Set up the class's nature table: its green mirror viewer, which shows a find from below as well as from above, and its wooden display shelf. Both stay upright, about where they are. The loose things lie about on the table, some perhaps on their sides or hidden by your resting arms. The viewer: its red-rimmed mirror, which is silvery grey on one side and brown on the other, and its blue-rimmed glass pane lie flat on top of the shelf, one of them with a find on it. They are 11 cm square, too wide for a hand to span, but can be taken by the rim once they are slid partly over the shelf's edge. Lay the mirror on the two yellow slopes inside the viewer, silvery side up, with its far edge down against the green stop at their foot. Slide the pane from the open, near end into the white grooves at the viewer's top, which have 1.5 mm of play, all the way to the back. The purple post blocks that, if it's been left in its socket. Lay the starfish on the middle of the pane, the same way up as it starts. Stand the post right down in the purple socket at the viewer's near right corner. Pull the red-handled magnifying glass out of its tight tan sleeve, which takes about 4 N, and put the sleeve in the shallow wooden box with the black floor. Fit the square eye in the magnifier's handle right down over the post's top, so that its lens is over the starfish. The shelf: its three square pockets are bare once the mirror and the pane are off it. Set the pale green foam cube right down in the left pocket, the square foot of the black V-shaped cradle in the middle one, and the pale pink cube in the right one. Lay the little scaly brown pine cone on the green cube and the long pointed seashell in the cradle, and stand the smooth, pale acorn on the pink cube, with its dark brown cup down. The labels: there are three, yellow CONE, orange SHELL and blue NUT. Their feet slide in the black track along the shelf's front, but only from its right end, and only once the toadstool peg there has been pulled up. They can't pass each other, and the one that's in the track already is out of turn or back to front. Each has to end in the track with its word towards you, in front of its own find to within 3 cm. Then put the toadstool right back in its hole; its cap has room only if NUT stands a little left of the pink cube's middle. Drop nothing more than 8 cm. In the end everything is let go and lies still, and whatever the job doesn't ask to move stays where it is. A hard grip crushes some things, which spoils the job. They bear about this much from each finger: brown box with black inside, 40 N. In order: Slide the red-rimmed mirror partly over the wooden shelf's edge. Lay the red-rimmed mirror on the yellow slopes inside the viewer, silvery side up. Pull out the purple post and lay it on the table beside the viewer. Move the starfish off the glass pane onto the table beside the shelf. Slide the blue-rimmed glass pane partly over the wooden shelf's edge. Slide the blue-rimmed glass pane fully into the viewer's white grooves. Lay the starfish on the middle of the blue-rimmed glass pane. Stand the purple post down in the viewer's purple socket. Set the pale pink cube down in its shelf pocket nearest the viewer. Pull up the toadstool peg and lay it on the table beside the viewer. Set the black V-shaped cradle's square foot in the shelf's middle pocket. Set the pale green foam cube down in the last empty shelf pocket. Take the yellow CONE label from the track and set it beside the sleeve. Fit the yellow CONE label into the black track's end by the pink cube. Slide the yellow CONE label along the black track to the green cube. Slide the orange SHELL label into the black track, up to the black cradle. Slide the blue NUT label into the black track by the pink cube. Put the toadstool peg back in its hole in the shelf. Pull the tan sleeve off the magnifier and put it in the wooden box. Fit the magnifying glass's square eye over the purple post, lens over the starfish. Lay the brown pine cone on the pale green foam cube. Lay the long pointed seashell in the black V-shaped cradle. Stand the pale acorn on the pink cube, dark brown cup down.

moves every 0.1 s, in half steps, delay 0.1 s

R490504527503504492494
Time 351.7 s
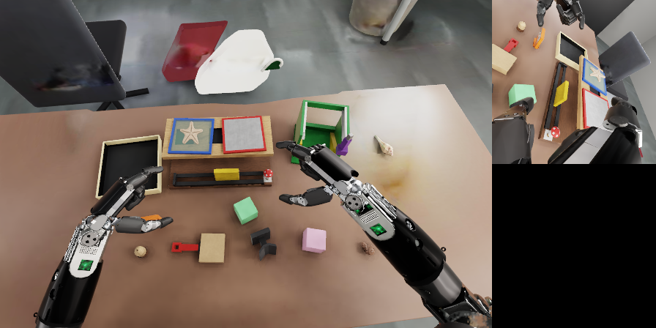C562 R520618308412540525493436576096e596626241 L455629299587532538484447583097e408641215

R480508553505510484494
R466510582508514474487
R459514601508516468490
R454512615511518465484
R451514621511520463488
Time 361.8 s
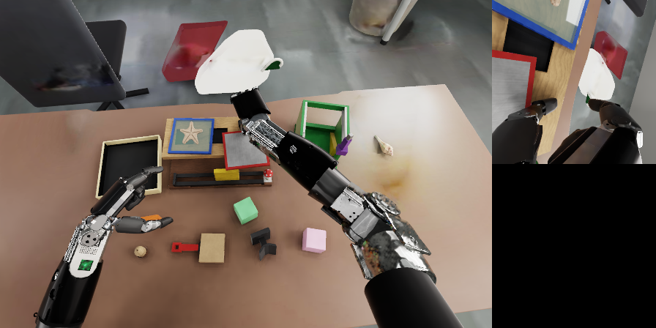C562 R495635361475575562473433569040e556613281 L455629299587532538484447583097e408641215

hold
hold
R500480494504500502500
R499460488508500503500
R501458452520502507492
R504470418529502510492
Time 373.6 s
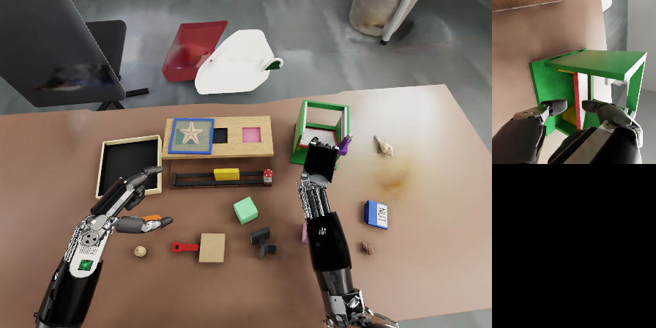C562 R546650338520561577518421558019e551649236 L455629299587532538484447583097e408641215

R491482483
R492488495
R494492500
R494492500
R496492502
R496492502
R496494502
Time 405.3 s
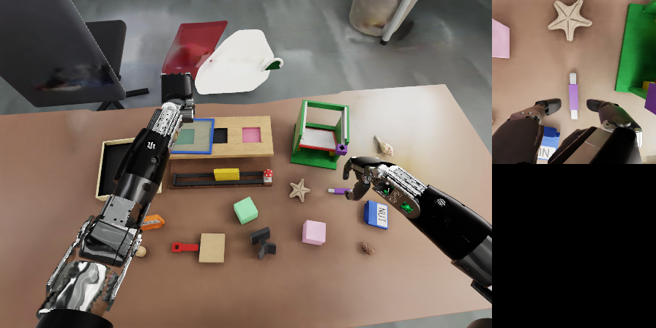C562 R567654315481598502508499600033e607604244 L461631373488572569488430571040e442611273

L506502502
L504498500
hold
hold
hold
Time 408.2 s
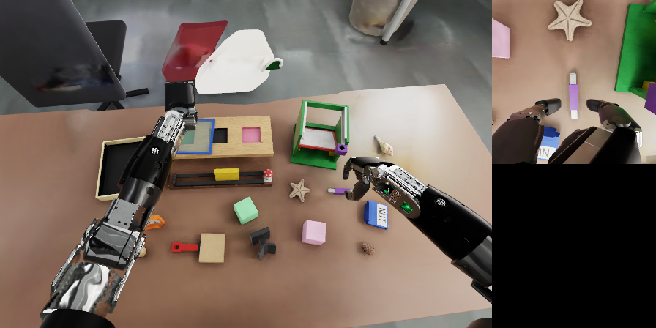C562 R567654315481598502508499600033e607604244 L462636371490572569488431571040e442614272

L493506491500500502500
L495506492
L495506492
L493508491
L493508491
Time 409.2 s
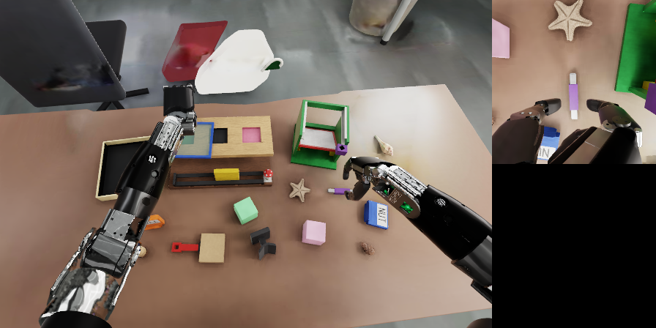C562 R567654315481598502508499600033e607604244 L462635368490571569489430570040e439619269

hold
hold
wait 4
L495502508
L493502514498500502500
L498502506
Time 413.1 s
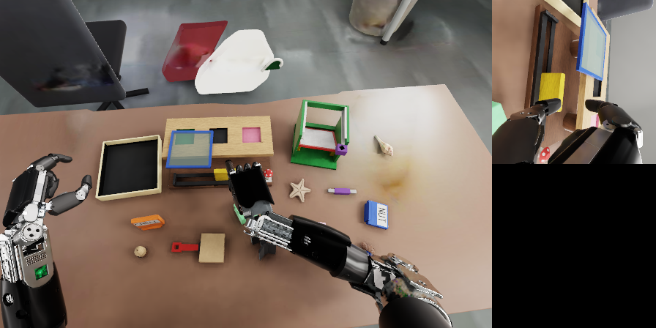C562 R487638316458550576490414551030e569636257 L408619307524551582437444554039e413644212

R367510505523498490500 L425490425508492474500
R389512514517498491500e384510498 L444492446505494482500
R410512524513500493500e397510485 L461496461503496488500e500496474
R457514537 L479498481503498492500
R487508541 L490500493
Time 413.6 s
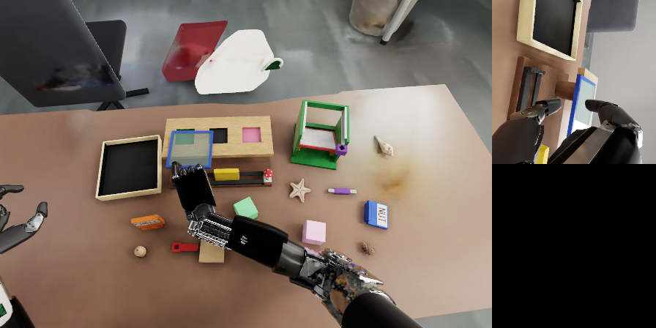C562 R460640319459539582483408536030e542638260 L394617293529543586425454548039e415645202

R502506528
R499502508e491506489
Re495508488
R502504500
hold
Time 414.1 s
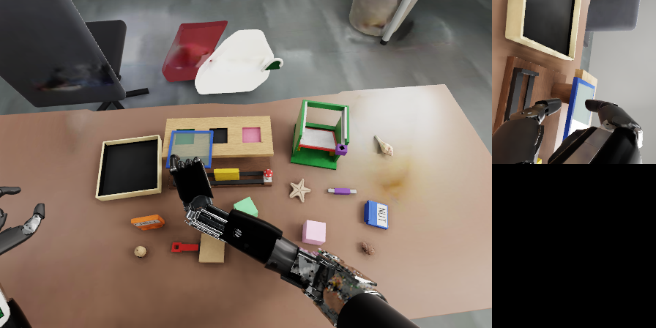C562 R459641324460539583483408535030e538638259 L393617292529542586425455548039e415645201

hold
R506500504502506500500
R512502507502512500500
R510502507502514500494
R510504507502512502494e478514470
R503504508500506502482e474516466
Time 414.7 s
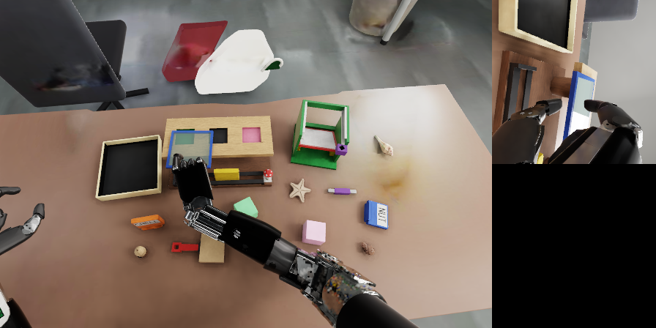C562 R460641325466537586486407535026e537638259 L393617292529542586425455548039e415645201

R501512508496504500485
R500500500500500500500
R500500500500500500507
R505496492502500500506
R502498494
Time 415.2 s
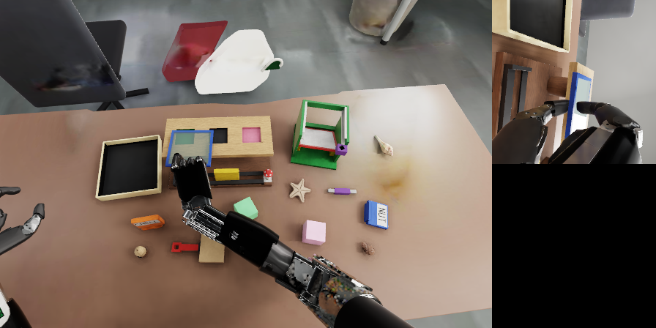C562 R460640325466537587488407535007e535639257 L393617292529542586425455548039e415645201

R502500496
hold
hold
R502502500500500498491
R500500502500500498491
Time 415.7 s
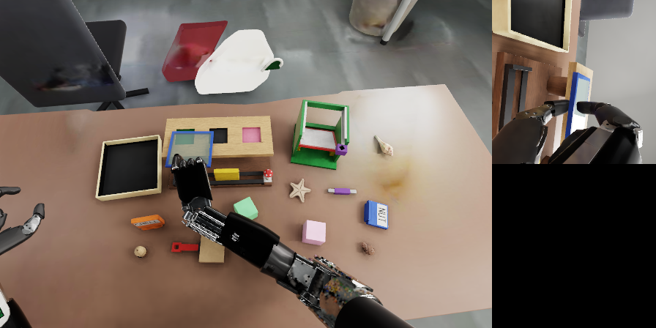C562 R461639325466536587488407534007e536640256 L393617292529542586425455548039e415645201

hold
Re491506487
Re491506487
hold
R502504500
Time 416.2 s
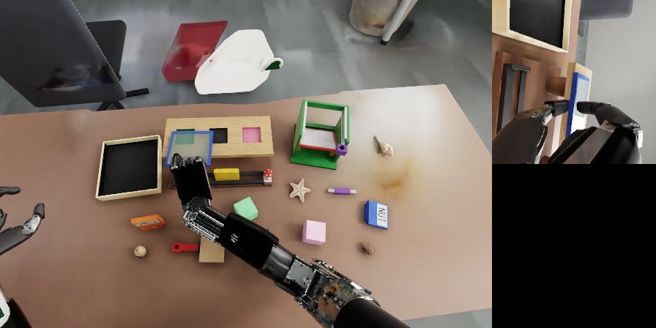C562 R460639325466536587487407534006e535640255 L393617292529542586425455548039e415645201

R502504500
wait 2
R503480490
R501456482
R508436474
R514426473502496500497e507512482
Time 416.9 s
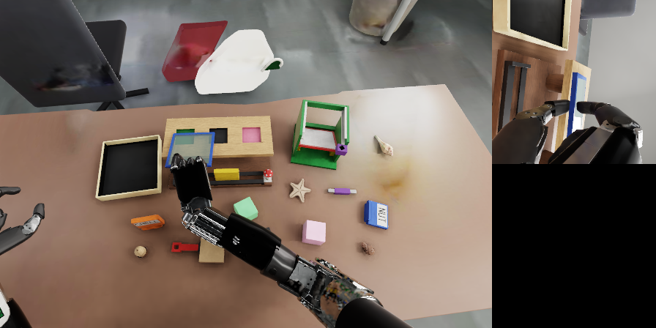C562 R462635322467538586487408536006e538640255 L393617292529542586425455548039e415645201

R557438482501494492498e540518477
R599450491499492488498
R627460497507496486498
R627460493513498491498
R629472487514502495498
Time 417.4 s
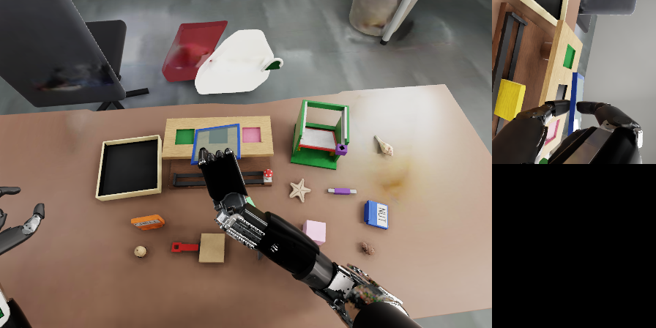C562 R483623319467541585476409534006e555643251 L393617292529542586425455548039e415645201

R632478483518504499498
R628492473518508501498
R627502465518514503498
R621520458513520509498
R619532458511524513498
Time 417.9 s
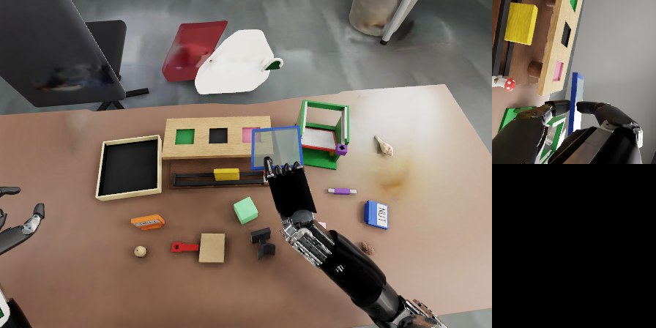C562 R516622313475528593478405522006e579641234 L393617292529542586425455548039e415645201

R601544465509524517498
R584552474509526521498
R557544484507522517498e467512430
R539532489503516510498e463512449
R518512495504508506498
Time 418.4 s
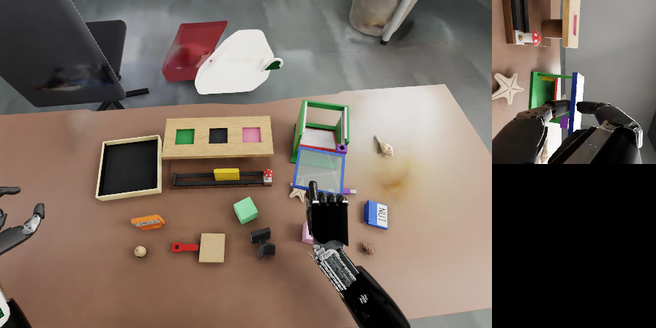C562 R538634306491519598496402518006e581640211 L393617292529542586425455548039e415645201

R504500500
R498492502
R498492502
R498492502
R498492502
R498492502
R498496500
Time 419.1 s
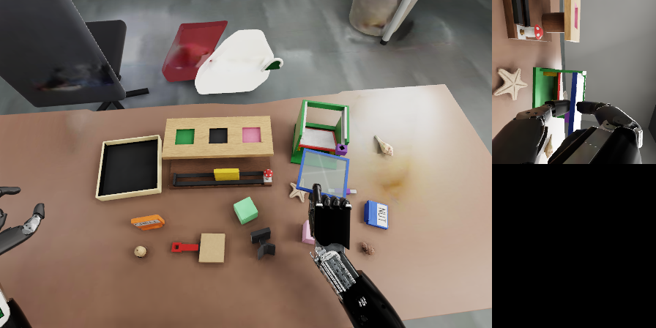C562 R539635305493518598498402518006e579641209 L393617292529542586425455548039e415645201

hold
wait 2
R503504516
R506512532
R509516539500502498498
R507516539
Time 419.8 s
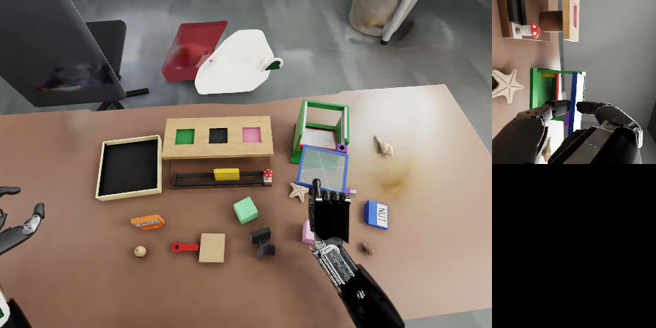C562 R540636309493517598498401517006e578642212 L393617292529542586425455548039e415645201

R506512534
R506508530
R502504524500498500498
R499504520
R507504513500490500498
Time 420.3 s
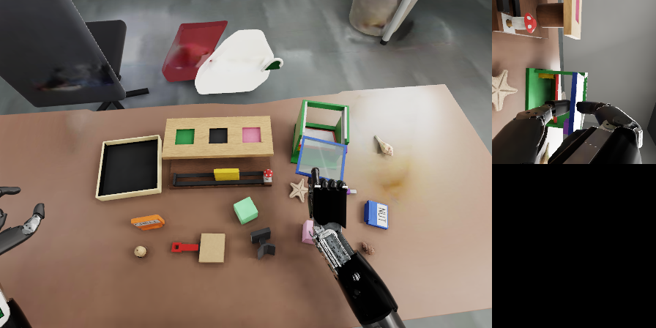C562 R541638317492517598497401516006e577643218 L393617292529542586425455548039e415645201

R514504507498484500498
R516508503494488500498
R512512501490494501498
R508510501494498500498
R504504500
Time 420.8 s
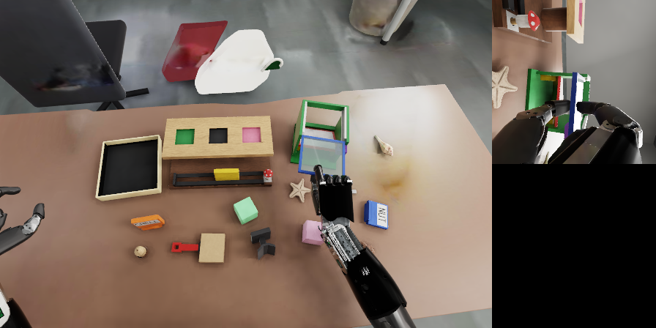C562 R543639318483519597497402519006e580642219 L393617292529542586425455548039e415645201

R504506500
R504506500
R504506500
R502504500
R502504500
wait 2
R502502506
R503502512
R503500516
R503498518
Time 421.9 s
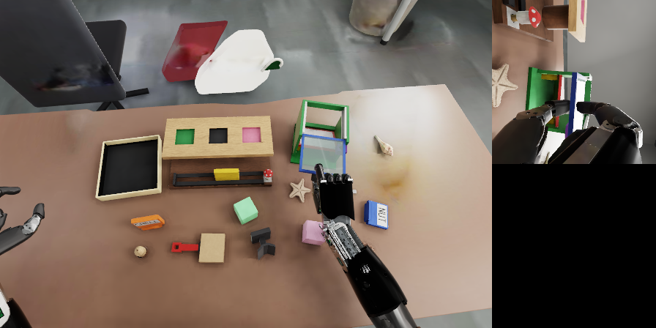C562 R543640320483520596496402520006e580642220 L393617292529542586425455548039e415645201

R502498522
R502498524
R504496526502500500498
R504496528
R504496528
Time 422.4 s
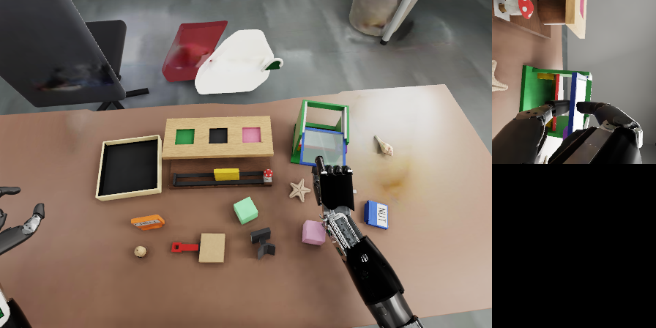C562 R545640325484520597496402520006e579642225 L393617292529542586425455548039e415645201

R504496528504500500498
R504496528
R502494526
R501494516
R500496506
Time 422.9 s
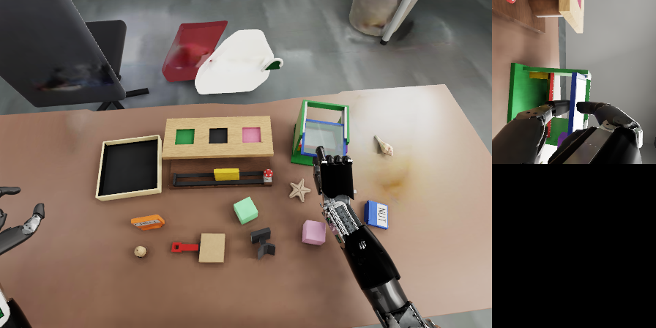C562 R546640332484519597496402519006e578642230 L393617292529542586425455548039e415645201

R498496502
R498496502
R498496502
R498496502
R498496500
R498496500
R498496500
R498496500
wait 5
R501500510
R505500520
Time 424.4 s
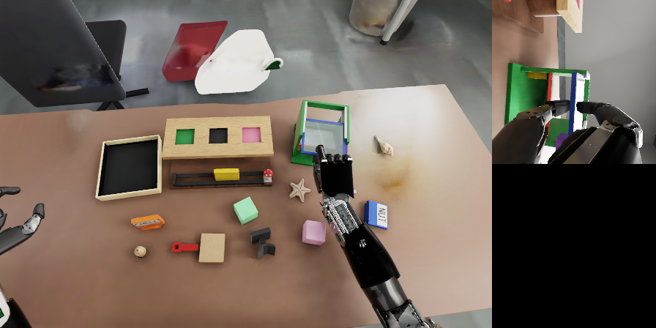C562 R546639333484519597496402518006e578642232 L393617292529542586425455548039e415645201

R506500526
R508502527502500498498
R508502527
R508500527
R508500527
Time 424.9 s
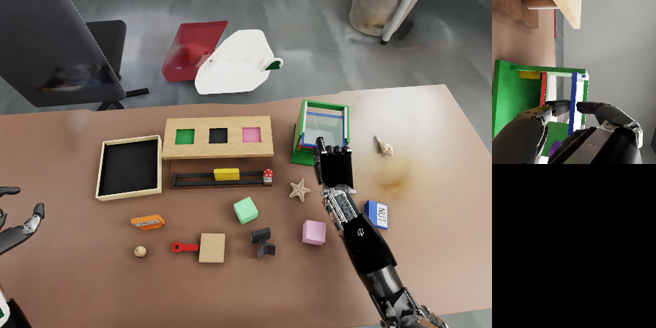C562 R547639339483518597495402517006e577642237 L393617292529542586425455548039e415645201

R508502527
R508502527
R508502525
R507502515
R504502504
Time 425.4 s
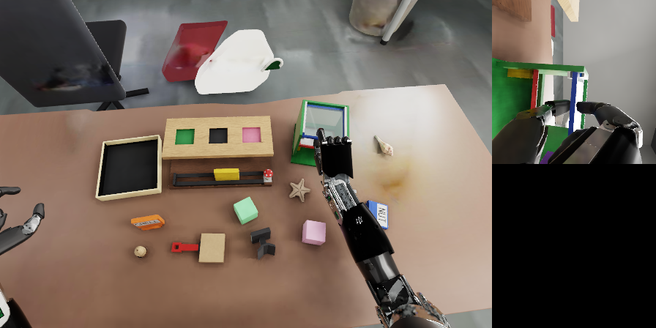C562 R548639345483518597495402517006e576641242 L393617292529542586425455548039e415645201

hold
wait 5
R502500500500500500515
R502500500500500500515
R502500500500500500510
hold
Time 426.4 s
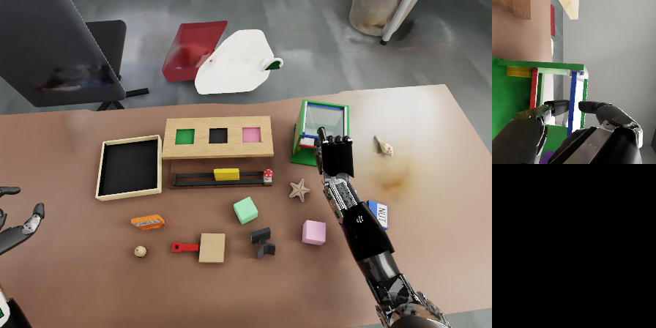C562 R548639345483518597495402517010e576641242 L393617292529542586425455548039e415645201

hold
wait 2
R499500490500500500512
R498498478500500500512
R493500459500500500508
R490498447
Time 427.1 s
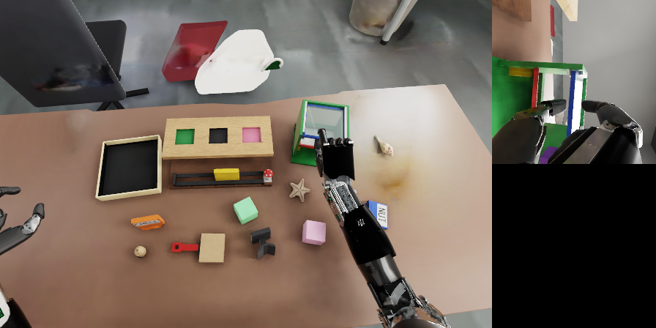C562 R548639342483517597496401517019e577641240 L393617292529542586425455548039e415645201

R489500451
R491500461
R495500480
R499502492
R498502498
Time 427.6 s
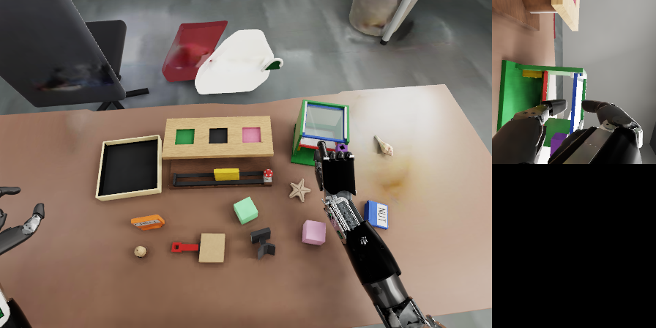C562 R547638333483517597496401516019e579642232 L393617292529542586425455548039e415645201

hold
R497504492493496489508
R493508485486490477508
R491510479478484464513
R490512477475482458511
R488514473471480454516
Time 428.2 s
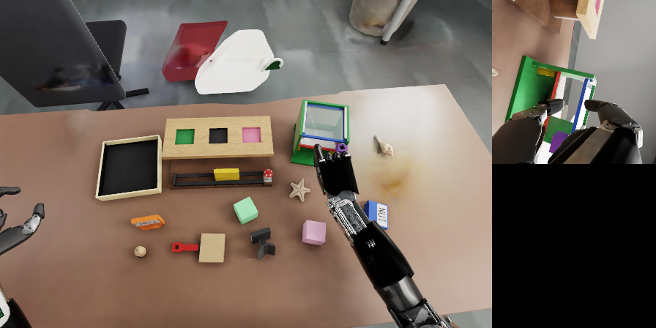C562 R545640330481533592476407528028e586637232 L393617292529542586425455548039e415645201

R486516471469478450513
R486514469470478448517
R486512471470478448513
R486512471470476448517
R486512471470476448513
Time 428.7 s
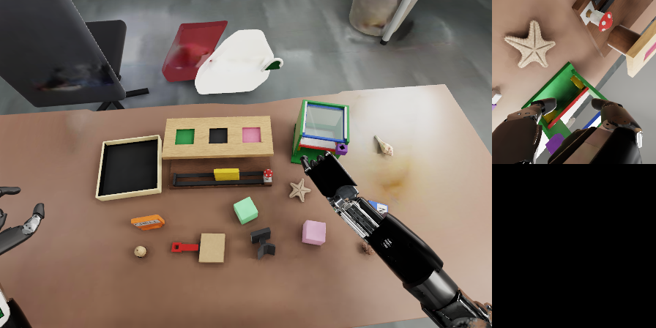C562 R543645323488566574432440542049e597626237 L393617292529542586425455548039e415645201

R486512473469478450517
R484512473469480452513
R485508479475482458513
R487506483480484467509
R493506487484488475510
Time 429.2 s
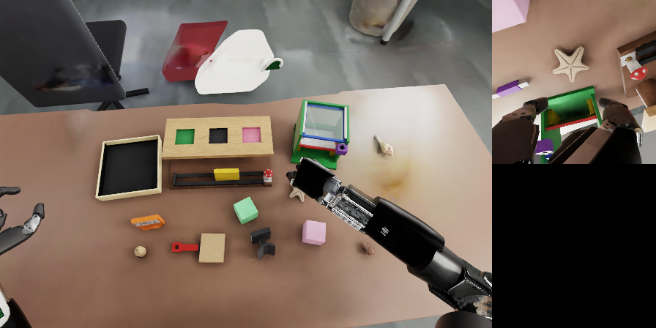C562 R539648316509584553408486537068e599618248 L393617292529542586425455548039e415645201

R495506490487490479508
R496504494495494488505e499484518
Re503486510
hold
hold
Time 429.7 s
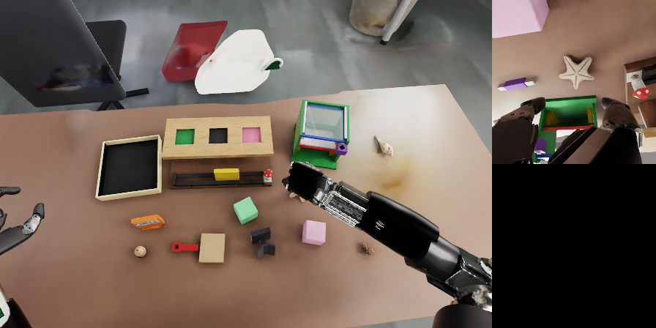C562 R538649314516586548405500532073e598615252 L393617292529542586425455548039e415645201

hold
R498524496
R495548492
R498562496
R502562506
R503546508
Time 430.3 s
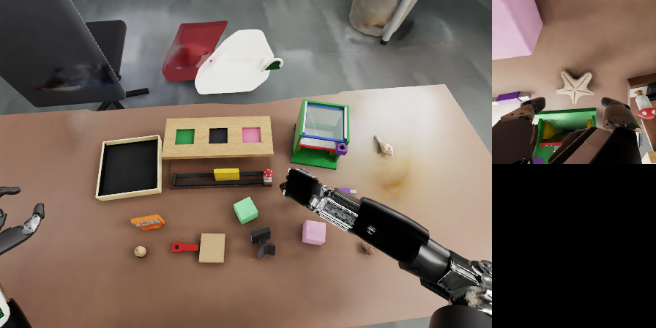C562 R538658314516586548405500532073e597618251 L393617292529542586425455548039e415645201

R504530506
R502514502498502500486
R500506500498502500486
R500502500500500500478
R500502500500500500485
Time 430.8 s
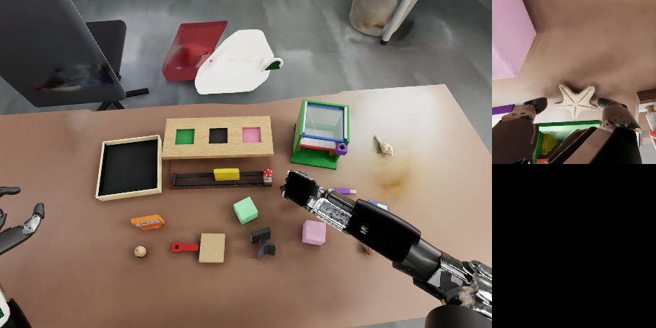C562 R538664315517587547406500533061e596620251 L393617292529542586425455548039e415645201

R500502500500500500460
R500502500500500500460
R500502500500500500460
R500502500500500500460
hold
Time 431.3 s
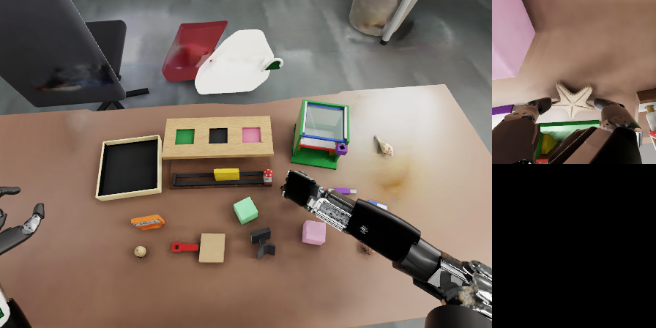C562 R538664315517587547406500533055e596620252 L393617292529542586425455548039e415645201

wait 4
R500478500
R500456500
R507430513
R515422519
R527406538506500500490
R539394551506500502490
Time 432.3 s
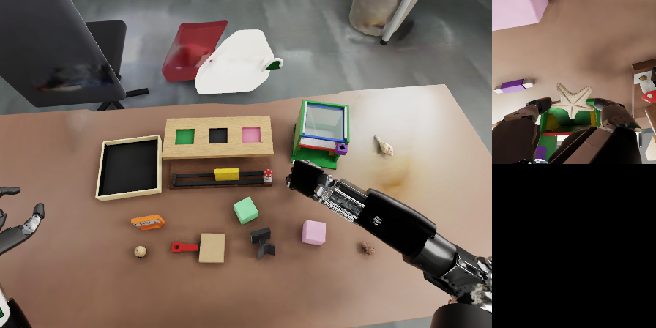C562 R541650318517587547406500533055e598614254 L393617292529542586425455548039e415645201

R545396569e512438529
R548408582e501442536
R541430603500506498490
R532450617500508498490
R517480607500508500490
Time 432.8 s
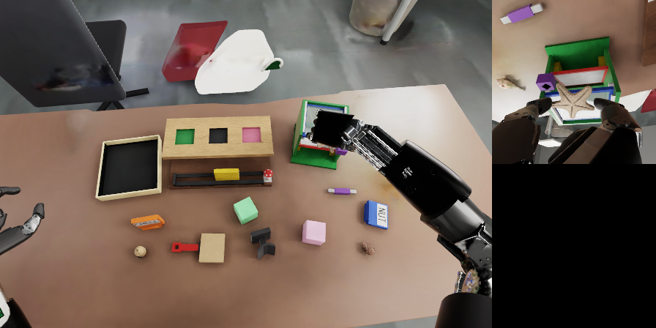C562 R552629338518586547406500535055e597603262 L393617292529542586425455548039e415645201

R510500591500508500490
R503522548
R501534514
R500526500
R500510500e502494500
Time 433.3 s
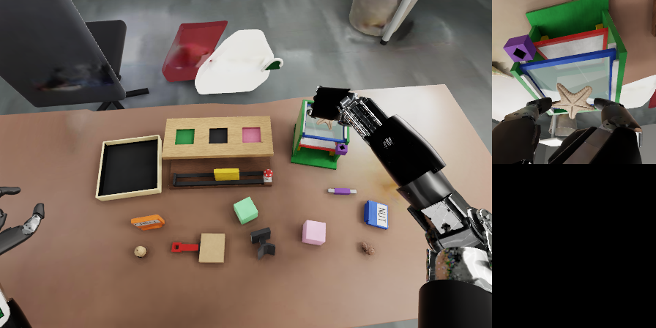C562 R554632353520586546408500539055e588604271 L393617292529542586425455548039e415645201

Re504490502
hold
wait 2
R500500500
R500504500
R500506500
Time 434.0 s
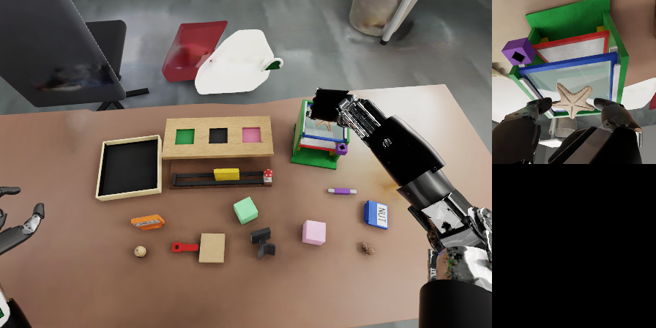C562 R554633353520586546408500539055e588603271 L393617292529542586425455548039e415645201

R500510500
R500512500
R500512500
R502512498
R500508498
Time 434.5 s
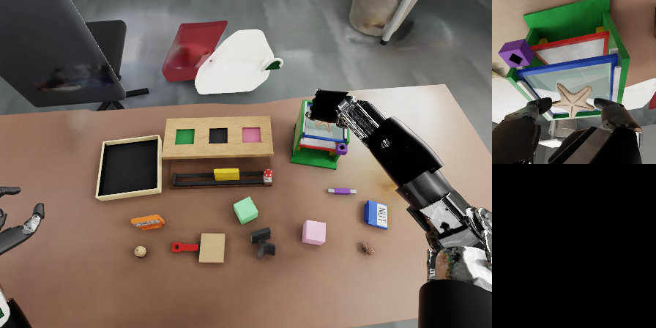C562 R554634353519586546408500539055e588604271 L393617292529542586425455548039e415645201

R500506498
hold
hold
hold
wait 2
R498500500
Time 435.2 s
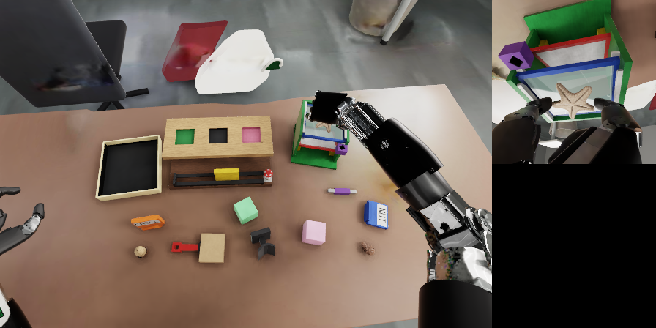C562 R554635353520586546408500539054e588604271 L393617292529542586425455548039e415645201

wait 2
R500498500
R500498500500500500509
hold
R500496500500500500515
R500496500500500500515
R498490498500500500514
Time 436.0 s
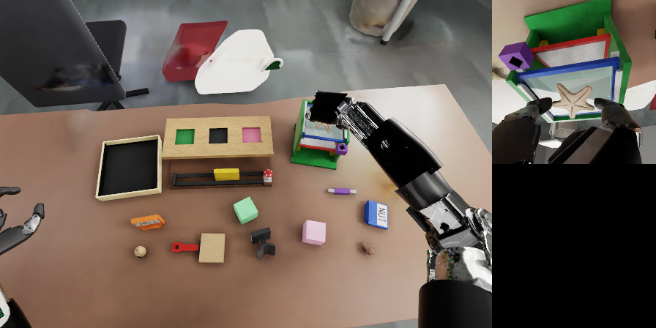C562 R554635353520586546408501539056e588604271 L393617292529542586425455548039e415645201

R498484496500500500511
R497468490500500500507
R495454486
R495458488
R497466492
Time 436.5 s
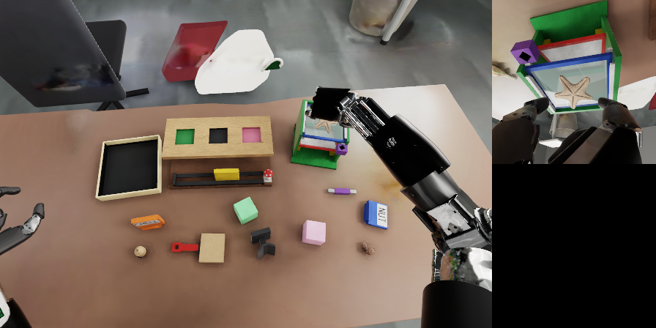C562 R553629351520587545408501539065e590602271 L393617292529542586425455548039e415645201

R498482496
R500492500e506488498
Re504490498
R504498500
R502498500
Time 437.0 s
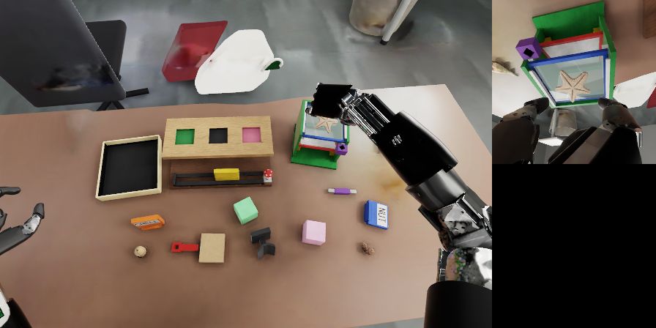C562 R552626350520587546408501538065e591600270 L393617292529542586425455548039e415645201

hold
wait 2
R510504477502514506490
R519508455503526512490
R527518430501538516478
R530522416501546518482
